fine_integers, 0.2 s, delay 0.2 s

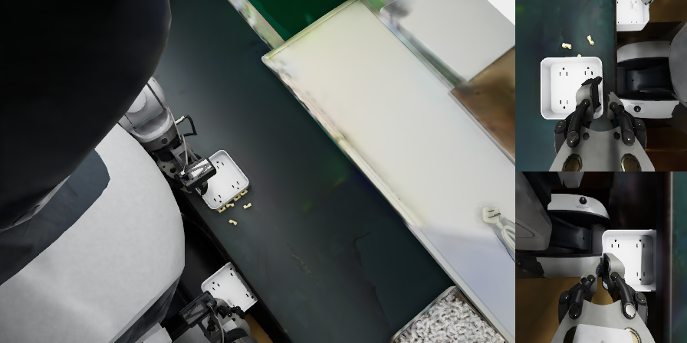R 53 -154 -28, -1 69 -72, 100 1 0, 2. L 173 65 24, 0 -69 -72, -100 0 0, 2. Camera 140 -195 970, 17 22 -96, 79 -61 0
5303,-15435,-2846,-17607,-17891,-7079,200,17251,6473,2373,17752,-17751,7132,219

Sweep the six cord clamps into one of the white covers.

5303,-15435,-2846,-17591,-17903,-7089,0,17192,-687,2488,17706,-17705,7174,0
